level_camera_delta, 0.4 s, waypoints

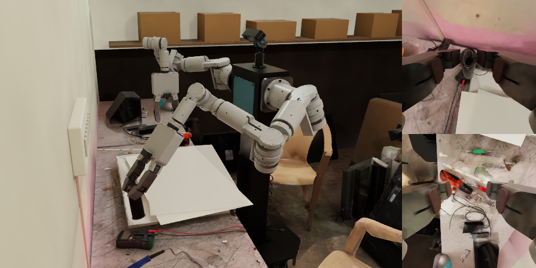R -208 690 2152, 0 100 -2, -93 -1 -36, 101. L -260 668 1197, -54 77 -34, -47 7 88, 38. Base. Camera 876, 0 34 94, 100 0 0

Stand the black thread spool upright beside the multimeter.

R500500500500500500500 L474524517504528490499 B500500500
